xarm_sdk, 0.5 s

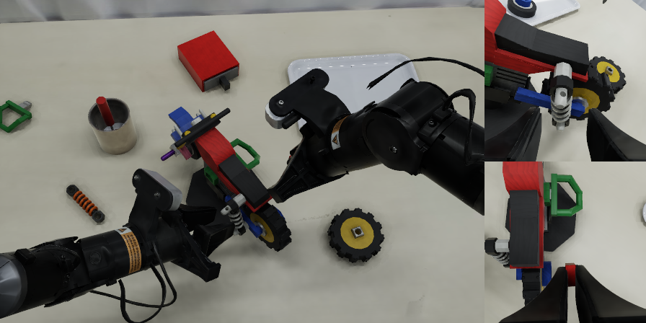R 275 -86 207, 31 27 -91, 64 -77 -1, 6. L 222 25 128, 41 -77 -49, -71 -61 35, 37. Camera -6 20 737, 47 -5 -88, -4 -100 4
right.set_servo_cartesian([274.7, -85.8, 206.7, -179.5, -24.3, 39.9])
right.set_gripper_position(52)
left.set_servo_cartesian([222.4, 25.3, 127.9, 144.3, -53.1, -19.8])
left.set_gripper_position(314)

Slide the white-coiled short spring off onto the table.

right.set_servo_cartesian([271.7, -86.6, 207.6, -179.2, -24.0, 40.0])
right.set_gripper_position(0)
left.set_servo_cartesian([225.1, 21.2, 124.7, 144.1, -52.8, -20.0])
left.set_gripper_position(321)
